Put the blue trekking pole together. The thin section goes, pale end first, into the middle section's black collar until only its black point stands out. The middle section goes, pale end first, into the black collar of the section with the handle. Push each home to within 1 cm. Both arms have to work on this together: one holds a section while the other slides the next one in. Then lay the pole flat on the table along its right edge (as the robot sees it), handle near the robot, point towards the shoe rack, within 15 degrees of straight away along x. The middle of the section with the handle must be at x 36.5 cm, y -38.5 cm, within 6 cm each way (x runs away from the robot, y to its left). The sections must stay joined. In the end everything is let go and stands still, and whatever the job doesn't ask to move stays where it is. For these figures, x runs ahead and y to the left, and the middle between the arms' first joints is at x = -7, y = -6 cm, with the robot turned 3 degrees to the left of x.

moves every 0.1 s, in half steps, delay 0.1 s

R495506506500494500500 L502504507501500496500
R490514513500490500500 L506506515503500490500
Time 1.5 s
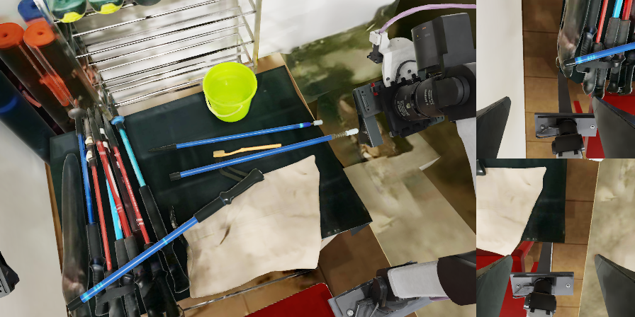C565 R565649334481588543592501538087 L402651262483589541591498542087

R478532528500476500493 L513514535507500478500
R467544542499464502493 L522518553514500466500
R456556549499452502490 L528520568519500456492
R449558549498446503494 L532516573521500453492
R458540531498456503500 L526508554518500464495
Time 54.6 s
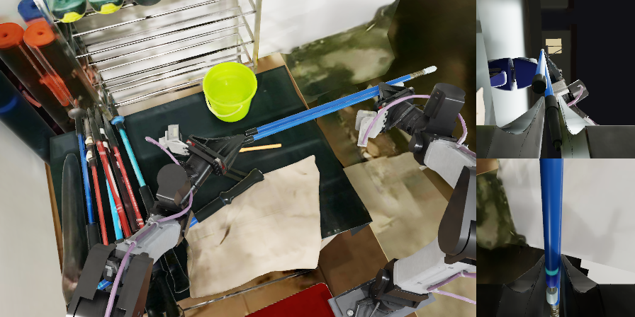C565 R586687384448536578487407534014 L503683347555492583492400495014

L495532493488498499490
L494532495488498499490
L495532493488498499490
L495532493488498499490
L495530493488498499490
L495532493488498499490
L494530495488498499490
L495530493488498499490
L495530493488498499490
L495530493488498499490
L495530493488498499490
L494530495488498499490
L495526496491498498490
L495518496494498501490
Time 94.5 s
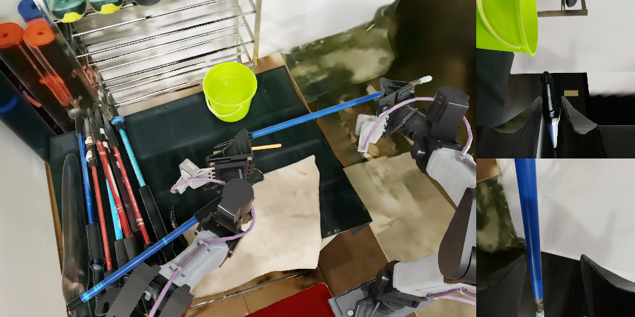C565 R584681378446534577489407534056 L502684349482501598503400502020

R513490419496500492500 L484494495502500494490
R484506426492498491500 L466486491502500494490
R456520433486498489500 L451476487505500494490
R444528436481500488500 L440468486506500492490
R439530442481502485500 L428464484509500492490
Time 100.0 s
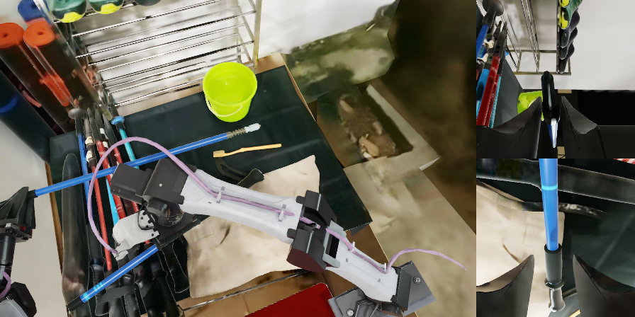C565 R468702301482598490440497580041 L389680312486501599498400501020

R496536492499494489500 L496502502
R501532493500494490500
R502528494501494493500
R505522494501494493500
R509522495502494491500
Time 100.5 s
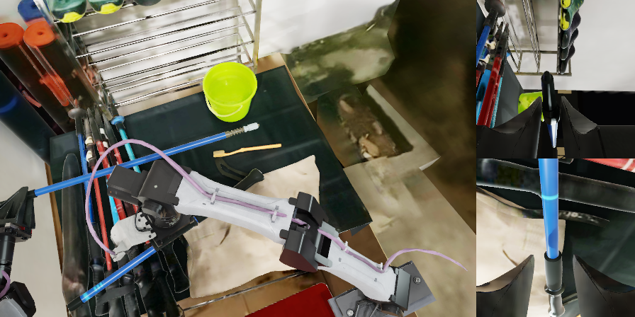C565 R467704300484598488440500580041 L389681313486501599498400501020

R508522496502494491500
R508522496502494491500
R508522496502494491500
R508522496502494491500
R508522496502494491500
R505520497502496494500
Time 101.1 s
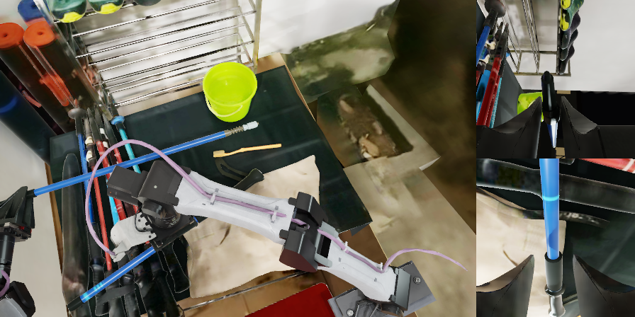C565 R467705300484598488439500580041 L388681313486501599497400501020

R506518499502496494500
R508518499502496491500
R515530504502496491500
R517538511502496494500
R521540509502496491500
R521528509502496494500
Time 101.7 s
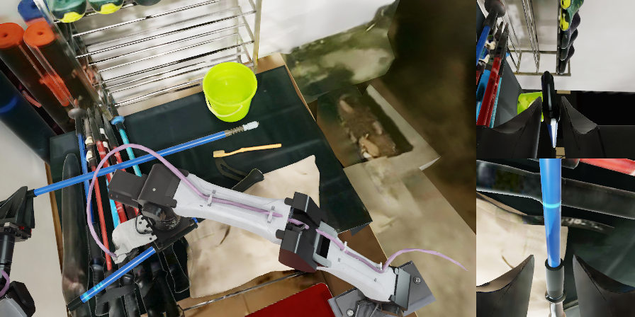C565 R468709299486598487439502579041 L388681313486501599497400501020

R513514510
R515514510
R514504511
R511496511
R510494510
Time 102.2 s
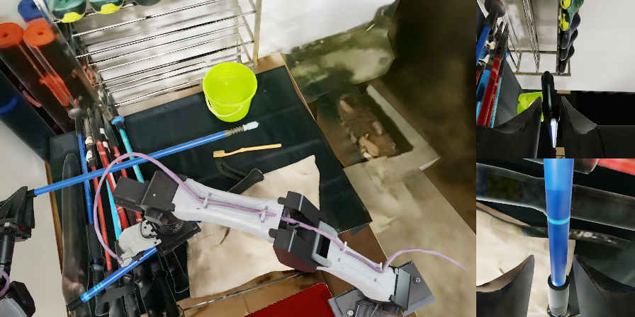C565 R469716299489598486439504579041 L388681313486501599497400501020

R510496510
R510494510
R510490510
R510486510
R509484512
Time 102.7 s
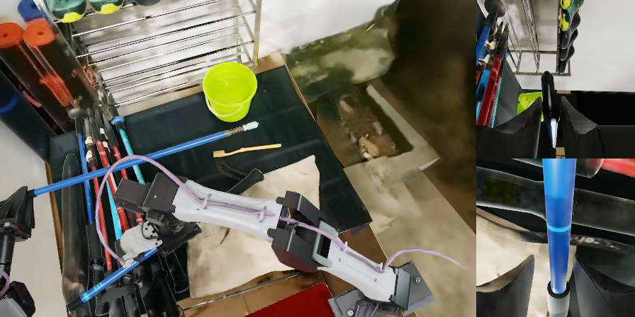C565 R469718299489598486439504579041 L388681313486501599497400501020

R509484512
R510484510
R510484510
R510484510
R509484512
R509482512
R509482512
R509484512
R509484512
R509484512
R509484512
R509484512
R509484512
R509482512
R507484511
R505490509
R505498507
R505500507
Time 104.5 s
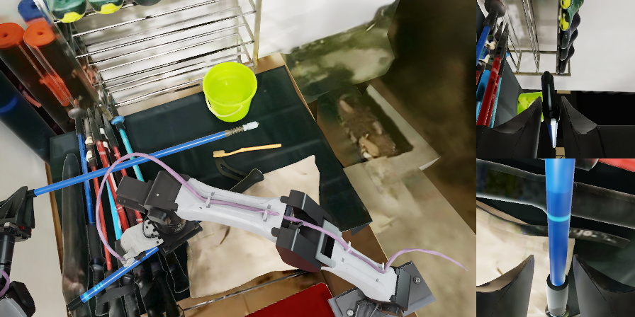C565 R469716300487598487438503578041 L388681313486501599497400501020

R505500507
R505500507
R505500507
R505500507
R505500507
R505500507
R505500507
R505500507503500500460
R505500507503500500460
R506498505501500498480
R505496504501502498482
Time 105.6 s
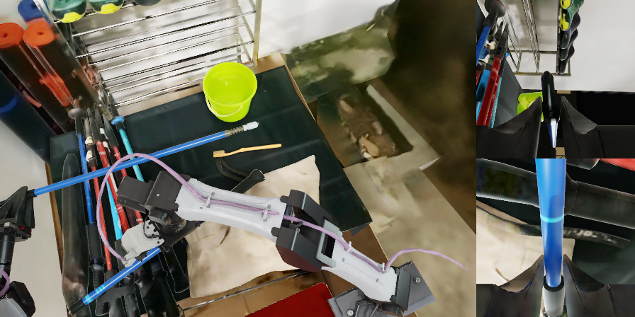C565 R469716300487598487437502578019 L388681313486501599497400501020

R503496505501502498482
R503496505501502498482
R505484507
R508472509
R515444517504502501490
R517418524506502505490
R509412525508502509490
R522414533515506517490
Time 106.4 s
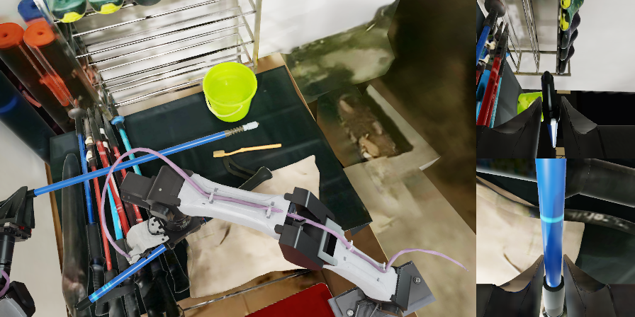C565 R474712301491599486439506579019 L388681313486501599497400501020

R540428539519510518490
R568440540521514512490
R579456545522516507490
R584470545523518506490
R585474544525518507490
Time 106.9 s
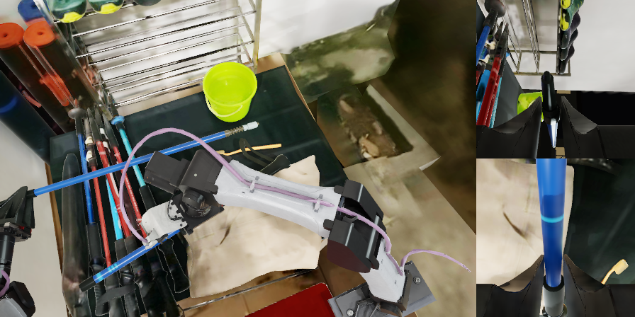C565 R483700307479598496444491582019 L388681313486501599497400501020

R560480534520514503490
R560478534520514503490
R564482538522514504490
R582480541522516504490
R560480537519514502490
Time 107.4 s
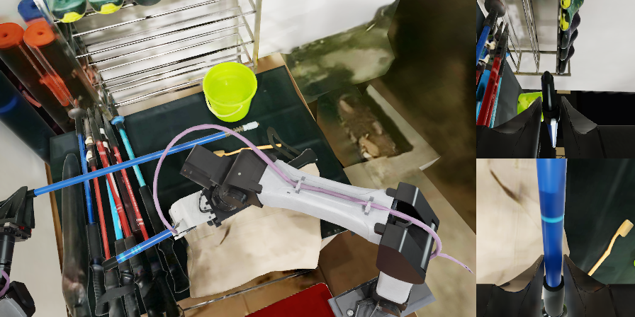C565 R497696313473596509452479585019 L388681313486501599497400501020

R557480537520512503490
R562486538520510503490
R582486544522512502490
R559484539520508500490
R557486537520506500490
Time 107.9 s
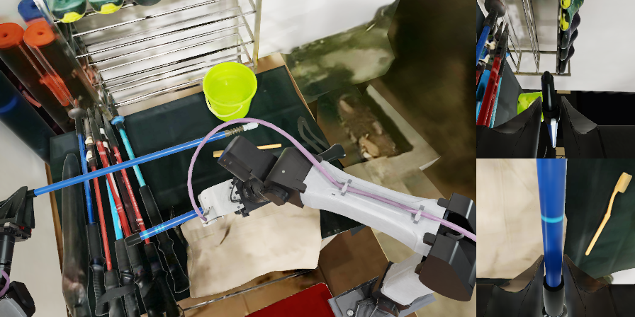C565 R510693319469593521462467586019 L388681313486501599497400501020

R563490539520506500490
R582492544520508500490
R558490536518506499490
R556490536518504499490
R562494538518504499490
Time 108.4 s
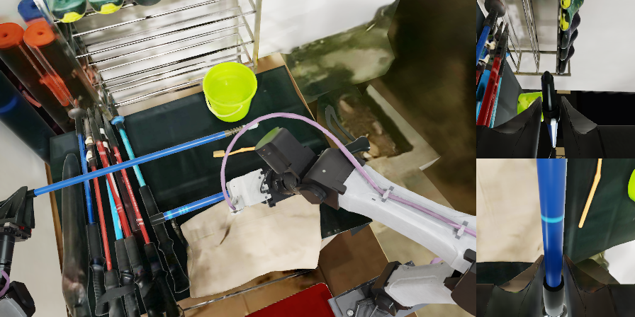C565 R522690326466588532468457584019 L388681313486501599497400501020

R579496545520504498490
R557494532515502497490
R552496531512498497490 L503502500
R558500536514498498490 L505504497
R573502542516500500490 L508504496
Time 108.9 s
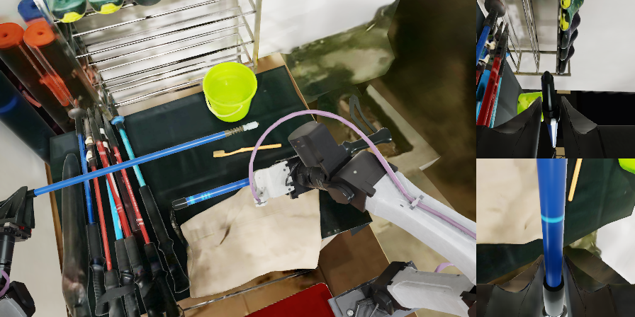C565 R535689333465584543473448581019 L388681313486501599497400501020

R549500528512498497490 L509504495
R546500526511494496490 L515508491
R552500534511494499490 L520510488
R570500540513498500490 L525516484
R546500529511496499490 L521516486
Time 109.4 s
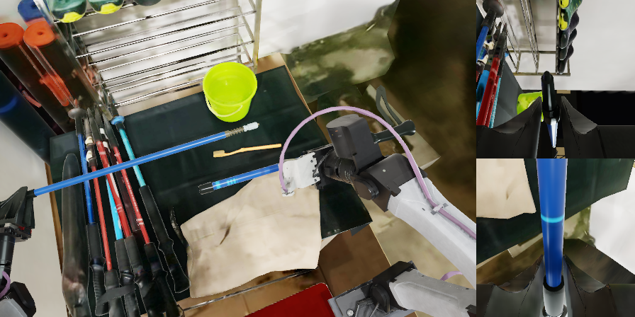C565 R550689340466579551477440577019 L389681312486501599498400500020

R540500527511492499490 L520512485
R548500533513492500490 L522510484
R566500539514496501490 L526512483
R543500526510494500490 L524508486
R539500525510490500490 L520502490
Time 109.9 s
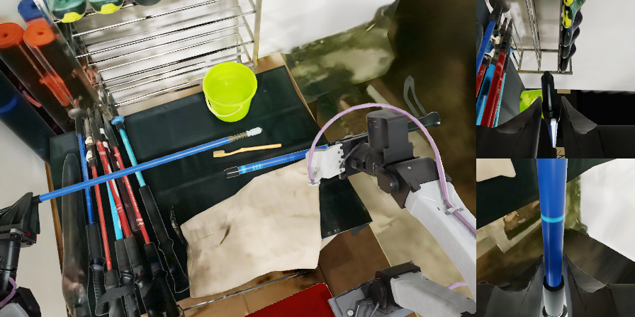C565 R564688347467574559481433572019 L391684310486502599497400501020

R545498533513490500490 L518496494
R563498539516494502490 L518494494
R539502528510492500490 L518496494
R536510528507490501490 L518496494
R544512535509490502490 L518494494
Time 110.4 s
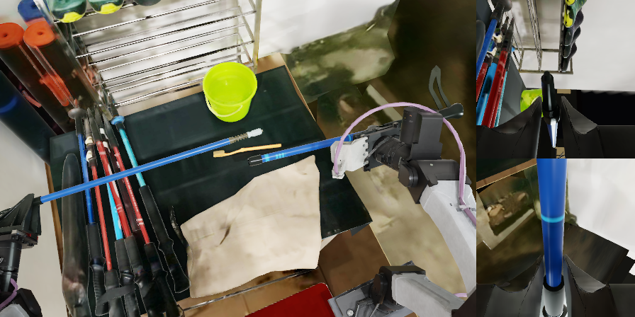C565 R576686353467567567483426566019 L391684310486502599497400502020

R563510542512494501490 L518496494
R539512528507492501490 L518496494
R536510528509490502490 L518496494
R543504536512490504490 L518494494
R562506544512494504490 L518496494
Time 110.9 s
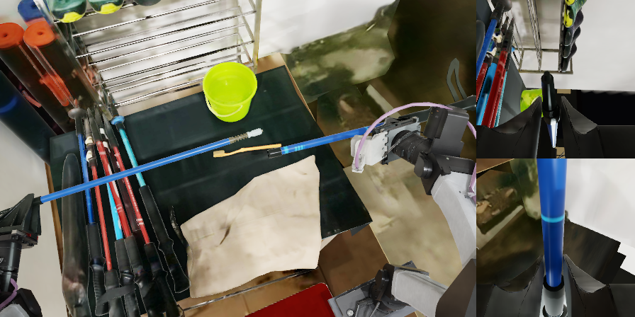C565 R588687359467561572484421560019 L391684310486502599496400502020

R540504534508492503490 L514492496
R534490547513490503490 L511490496
R538474565522490502490 L511488496
R549472574522494502490 L511490496
R522478576514494501490 L511490496
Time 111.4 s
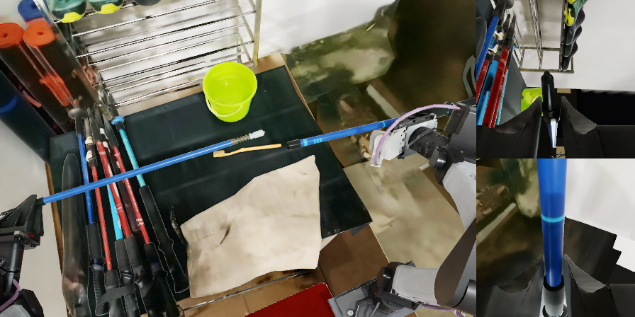C565 R599690365466556575487418555019 L392685310486503599496400502020

R496480573510492500490 L511490496
R483478570510494500490 L511490496
R476480563507494501490 L511490496
R476484547 L507490498
R477486536 L501492498
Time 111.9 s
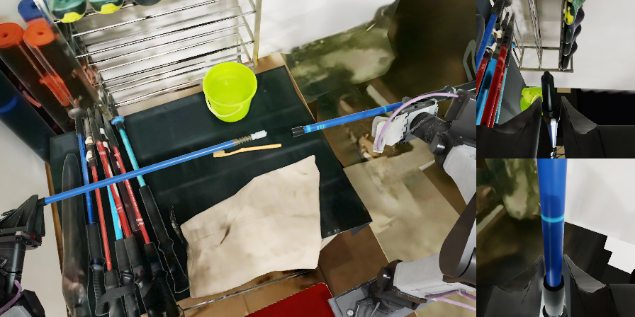C565 R599689375464553577486415551019 L393684309486502599497400502020

R479486530
R482486526
R483488525
R484488523
R481488521
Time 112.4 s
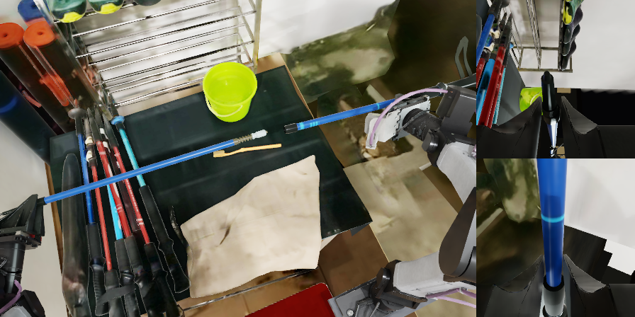C565 R596689377463552577486415551019 L393684309486501599497400501020

R487490520
R491490518
R496490518
R498490516
R498490516
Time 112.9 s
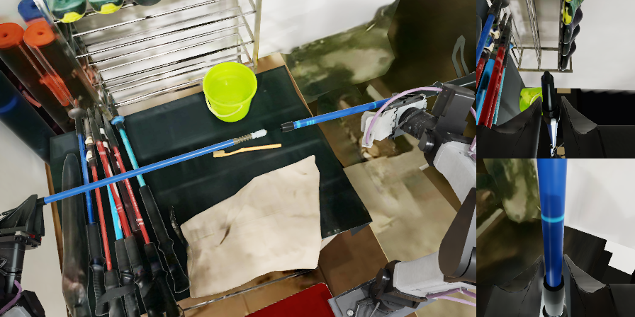C565 R594689377463553577486415551019 L393683309486501599497400501020

R495490516
R495490516
R495490516
R495490516
R487488510
R478486503
R475486496
R479484491
R484486488
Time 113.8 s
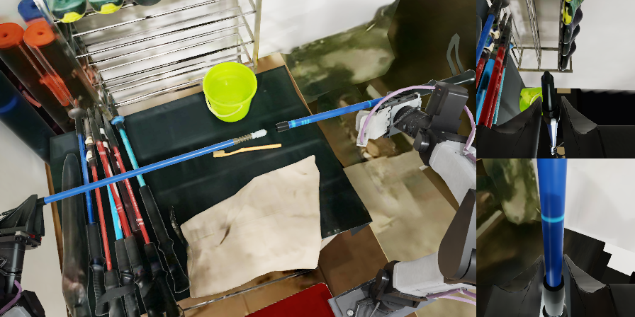C565 R590688378463552577485415551019 L393683309486501599497400501020

R490496487
R490502487
R487504485
R484500485
R484498485
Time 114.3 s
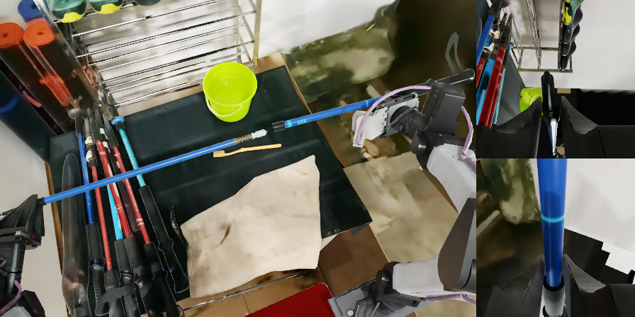C565 R588686376463552577485415550019 L393683309486501599497400501020

R490500487
R496502489
R499504492
R498504493
R498504493
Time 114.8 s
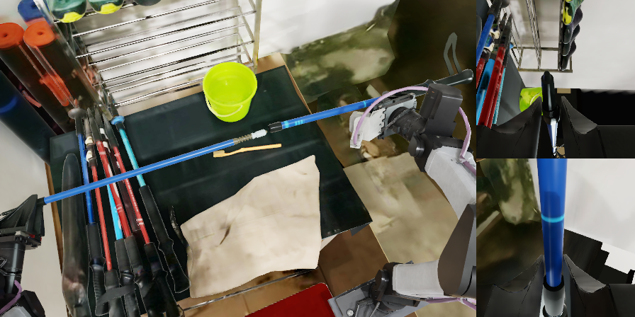C565 R587685376464551578486414550019 L393683309486501599497400501020

R498504493
R498504493
R498504493
R498504493
R500500497
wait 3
R493500499
R487500500500498500490
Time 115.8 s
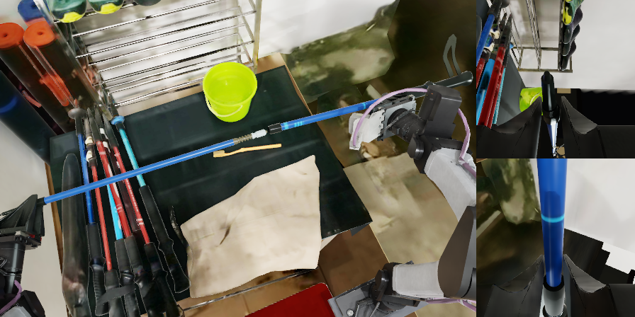C565 R586686375464552577486415550019 L393683309486501599497400501020

R486500499
R486500499500496500490
R486500499
R486500499500496500490
R484500500500496500490
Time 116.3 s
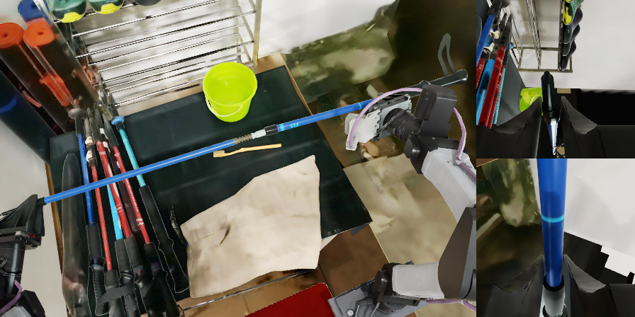C565 R583686375462552577484415550019 L393683309486501599497400501020

R484500500500496500490
R486500499500496500490
R490500500
R493500499
R496500499
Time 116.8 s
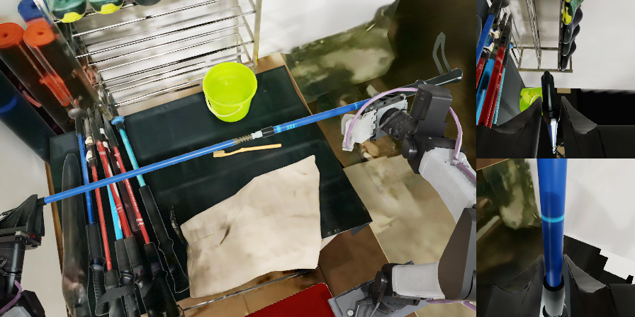C565 R581686375461552576484415550019 L393683309486501599497400501020

R496500499
R496500499
R496500499
hold
L510500503
L518500506
L542498518
L562496528502502501490
L575494534
L575494534
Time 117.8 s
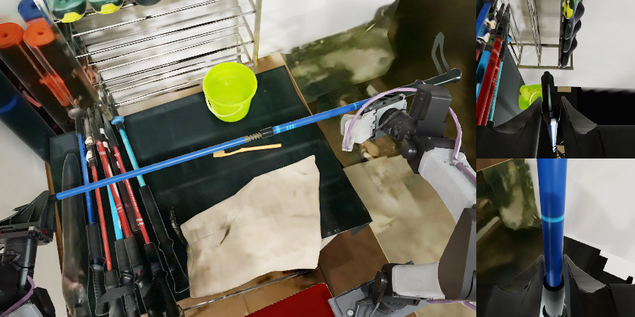C565 R581686375460552576483415550019 L401684312487502599497400502020

L566494529
L566494529
L569494529
L572494528
L572494528
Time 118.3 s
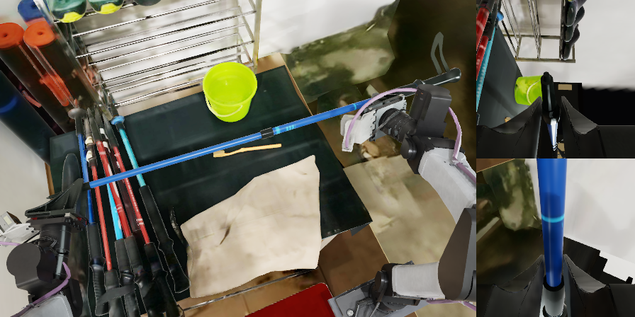C565 R581686375460552576483415550019 L417683319488502599497400502020

L573494527
L575494528
L547494521
L547494524
L555494530
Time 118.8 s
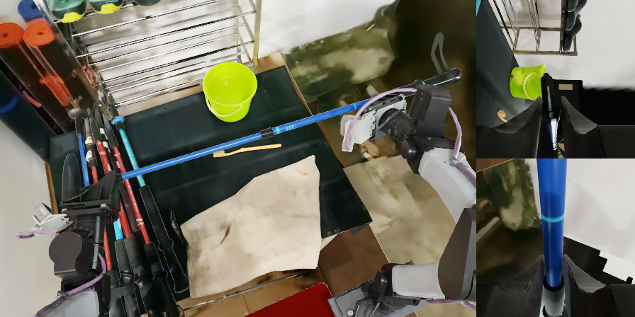C565 R581686375460552576483415550019 L433683323488502599498400502020

L574494538
L550494534
L550496537
L558500540
L578498546
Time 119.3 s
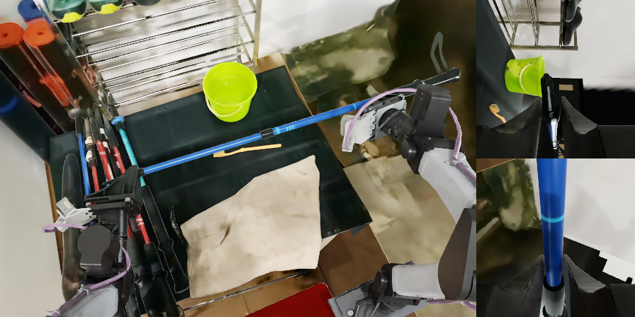C565 R580686375460552576483415550019 L445683327487502599498400502020

L553500536
L550500537
L559500539
L579500545
L556500536
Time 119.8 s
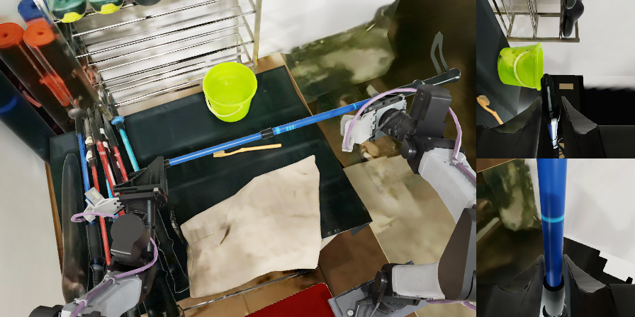C565 R580686375460552576483415550019 L459683332488502599498400502020

L553502536503498500490
L560502540
L581502543
L558500533
L557500534
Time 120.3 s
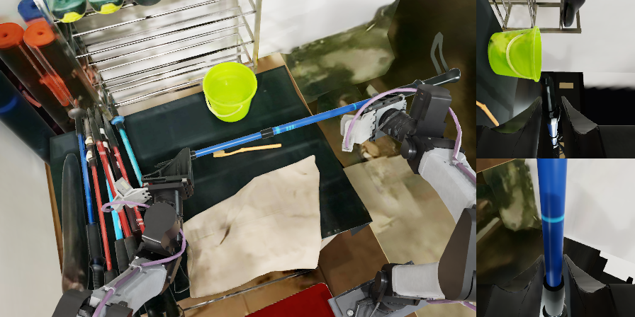C565 R580686375460552576483415550019 L472683337488502599499400502020

L564500538
L583500543
L561502533
L558502533
L566502536
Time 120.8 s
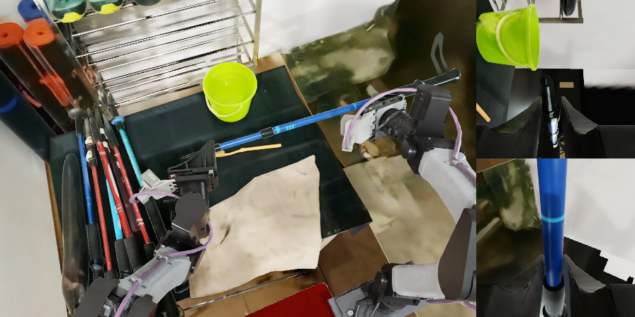C565 R580686375460552576484415550019 L485683342488502599499400502020

L582502541
L559502531
L552502528
L548502530
L552502531
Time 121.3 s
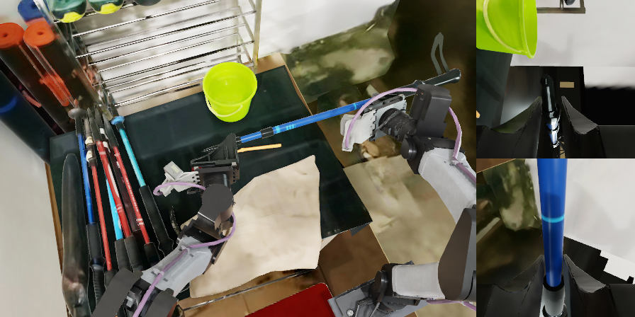C565 R581686375460552576484415550019 L497683346489502599499400502020

L541502525
L534504522
L530502521
L530502521
L522502517
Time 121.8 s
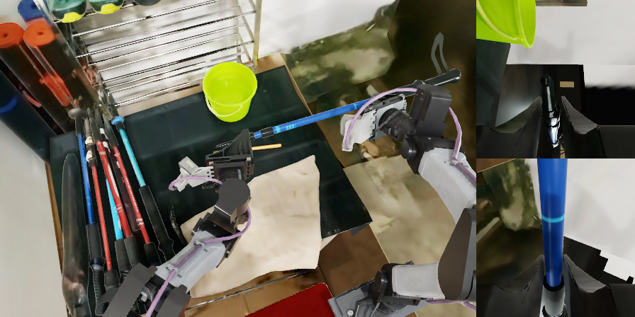C565 R581686375460552576484415550019 L504683349488502599499400502020

L519504518
L521504519
L524504519
L524502519
L520502516
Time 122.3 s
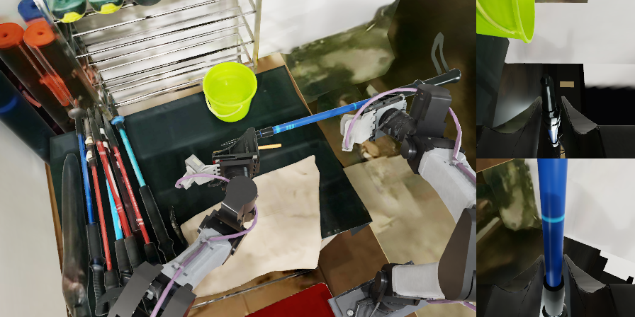C565 R581686375460552576484415550019 L507683350488502599499400502020

L516502515
L516502512
L516502512
L516502512
L516502512
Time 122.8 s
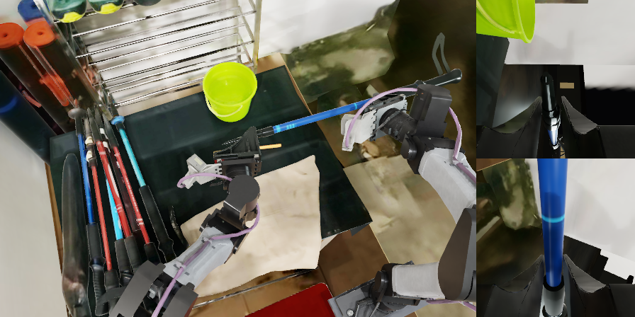C565 R581686375461552576484415550019 L507683351488502599499400502020

L514502511
L514502511
R494500501 L514500508
R493500499 L512500507
R493500499 L512500507
R493500499 L512500507
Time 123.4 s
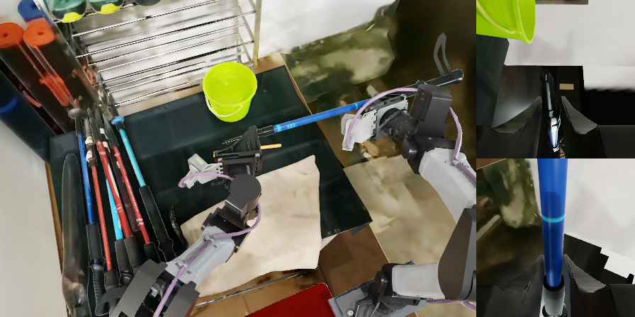C565 R582686375462552576484415550019 L508684352487502599499400502020

R493500499 L512500507
R493500499 L512500507
R493500499 L512498504
R490500500502494501490 L509498502
R488500499502494501490 L507496501
R488500499500494503490 L507498501
